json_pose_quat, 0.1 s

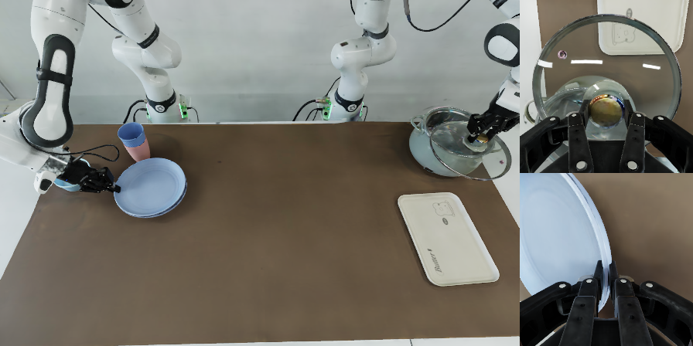R 502 -460 70, -5 58 -81, 8 -81 -58, 7. L 445 654 234, 0 3 -100, 4 -100 -3, 46. Camera 1043 -36 899, -58 4 -81, 3 100 2
{"right": {"position": [0.502, -0.460, 0.070], "rotation": [0.305, -0.951, -0.045, 0.012], "gripper": 0.007}, "left": {"position": [0.445, 0.654, 0.234], "rotation": [0.016, -1.000, -0.021, 0.001], "gripper": 0.046}}

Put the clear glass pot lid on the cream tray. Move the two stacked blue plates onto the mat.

{"right": {"position": [0.490, -0.429, 0.081], "rotation": [0.302, -0.952, -0.035, 0.014], "gripper": 0.000}, "left": {"position": [0.496, 0.640, 0.238], "rotation": [0.000, -0.999, -0.038, 0.003], "gripper": 0.006}}
